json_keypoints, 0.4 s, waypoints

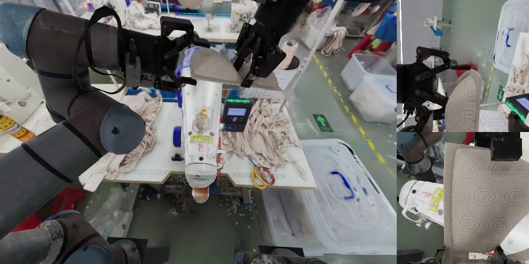R 425 -85 506, -11 34 -94, 95 31 0, 60. L 421 12 539, 29 -89 -34, -11 32 -94, 88. Camera 79 0 745, 58 4 -81, 5 -100 -2
{"right": {"points": [438.1, -125.3, 618.3, 387.4, -97.1, 505.9, 463.4, -72.7, 506.1]}, "left": {"points": [385.4, 119.3, 580.0, 414.9, 29.6, 488.4, 426.5, -5.3, 589.5]}}

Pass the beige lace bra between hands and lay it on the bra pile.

{"right": {"points": [437.4, -126.6, 617.8, 405.7, -92.5, 505.4, 444.0, -80.2, 505.6]}, "left": {"points": [385.4, 119.3, 579.9, 414.8, 29.6, 488.3, 426.5, -5.3, 589.5]}}
